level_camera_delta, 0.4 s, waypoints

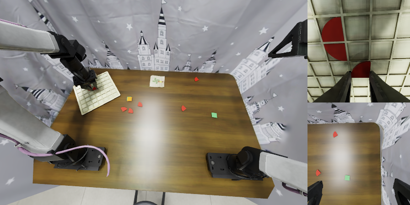R 367 180 231, 2 89 46, 100 1 -6, 90. L -346 450 320, 0 100 -5, 87 2 50, 23. Camera 480, -2 89 45, 100 2 0

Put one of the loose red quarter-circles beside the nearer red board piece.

L493499511504496500490
